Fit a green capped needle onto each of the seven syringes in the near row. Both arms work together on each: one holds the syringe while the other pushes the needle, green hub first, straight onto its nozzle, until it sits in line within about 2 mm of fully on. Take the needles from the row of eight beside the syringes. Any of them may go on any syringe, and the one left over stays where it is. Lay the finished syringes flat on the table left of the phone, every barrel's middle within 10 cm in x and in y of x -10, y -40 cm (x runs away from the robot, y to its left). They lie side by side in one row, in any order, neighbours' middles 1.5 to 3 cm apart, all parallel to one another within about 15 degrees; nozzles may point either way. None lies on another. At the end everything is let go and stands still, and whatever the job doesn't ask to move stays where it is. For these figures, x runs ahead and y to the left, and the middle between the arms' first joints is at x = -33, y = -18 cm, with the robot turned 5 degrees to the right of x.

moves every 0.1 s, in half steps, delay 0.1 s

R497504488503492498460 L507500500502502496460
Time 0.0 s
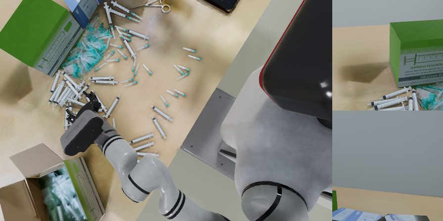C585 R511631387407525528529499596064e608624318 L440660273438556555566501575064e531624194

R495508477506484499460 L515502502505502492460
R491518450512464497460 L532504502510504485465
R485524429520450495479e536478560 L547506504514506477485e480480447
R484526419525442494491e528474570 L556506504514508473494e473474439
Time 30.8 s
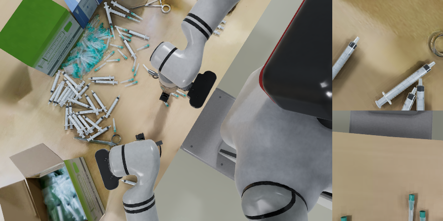C585 R507686284500600499454500411004e537590326 L487685240500600500467500594008e495610189

R461456505492498507500 L509456534510524501493
R432454511486500511497 L519472559519548500493
R401468518479502515497 L528484581525560499493
R386486520475502517497 L531490586528564500493
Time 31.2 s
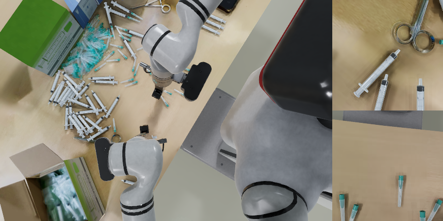C585 R495679286494599490456488411004e536586329 L491680250503599511496489599008e493609191

R393494501475504517497 L533492590528566500493
R404496476474504516497 L531494586527564498493
R442498458483502510497 L523494568521546499493e493504523
R471500459493502504497 L515494545513530499493e497506518
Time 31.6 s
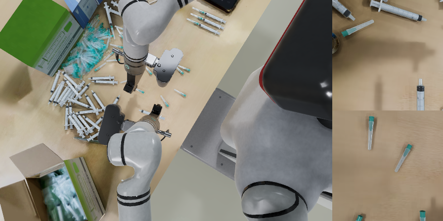C585 R476678284483595476456470415004e536587327 L497679267512596526538472588008e490608193

R491500470 L509496523506516499493
R496500489 L502498508
hold
hold
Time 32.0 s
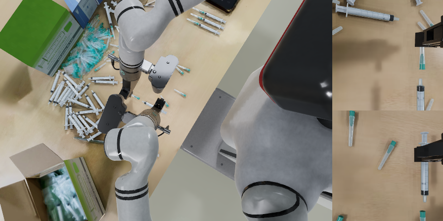C585 R474678281483595474457469415004e535587324 L498678270514595528543469585008e490608195

hold
hold
R503498493
R506498491
R509498495
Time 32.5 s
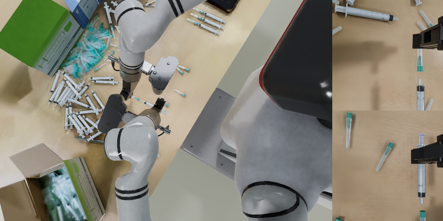C585 R475678279483595474457469415004e535587324 L498678270514595528543469585008e490608195

R504500502
R507500500
R511500498
R513500494
